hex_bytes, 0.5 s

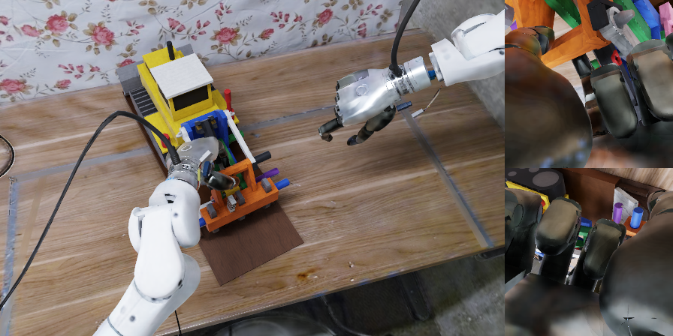R 175 673 528, -20 96 -18, 98 19 -9, 31, tips 50 -133 243, 52 -175 242, 48 -134 149, 70 -130 139, 78 -143 115. L -45 719 480, 43 87 26, -48 -3 88, 21, tips -24 141 237, -24 170 237, -7 147 143, 14 148 139, 24 161 123. Camera 893, 0 83 56, 100 0 0

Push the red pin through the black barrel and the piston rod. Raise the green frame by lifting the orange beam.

800800800800800800A3C8008008008008008008008008008008008008008008008287F67F980E7EE8099D57DD7B88207E3858824800800800800800800800800800
